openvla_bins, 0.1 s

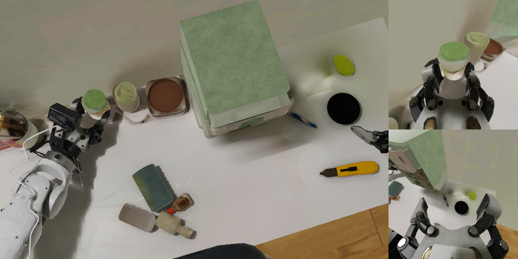R 369 -46 1016, -60 -65 46, 78 -61 16, 120. L -241 -51 1199, 41 -80 43, 91 41 -10, 56. Camera 1213, 0 -23 -97

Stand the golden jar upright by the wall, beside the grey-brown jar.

128 128 128 128 128 128 255 128 129 130 128 128 128 33
